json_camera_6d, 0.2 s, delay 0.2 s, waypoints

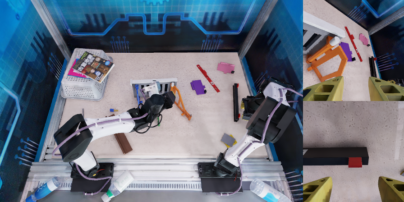R 481 58 978, -13 46 88, -18 86 -48, 51. L 83 -30 883, 53 -52 67, 66 -24 -71, 27. Camera 970, -1 -49 -87
{"right": {"position": [0.481, 0.058, 0.978], "rotation": [0.974, 0.224, 0.028, -0.184, 0.860, -0.477], "gripper": 0.051}, "left": {"position": [0.083, -0.030, 0.883], "rotation": [-0.528, -0.821, -0.216, 0.663, -0.240, -0.710], "gripper": 0.027}}

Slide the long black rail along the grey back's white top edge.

{"right": {"position": [0.480, 0.071, 0.999], "rotation": [0.974, 0.226, 0.029, -0.186, 0.859, -0.476], "gripper": 0.051}, "left": {"position": [0.083, -0.030, 0.882], "rotation": [-0.526, -0.822, -0.218, 0.665, -0.238, -0.708], "gripper": 0.027}}
